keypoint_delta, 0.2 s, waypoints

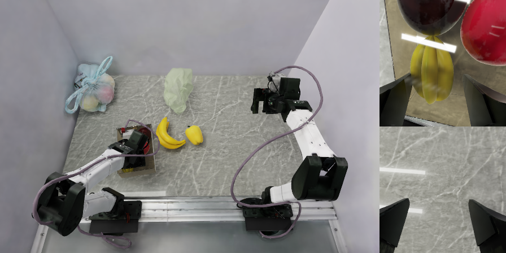R 334 749 565, -11 68 72, 99 5 11, 87. L -245 910 363, -28 87 41, 95 19 24, 73. Camera 950, 2 85 52, 100 -2 0

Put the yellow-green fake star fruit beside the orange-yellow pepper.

R500500500500499500500499500 L501511505498497500506500504
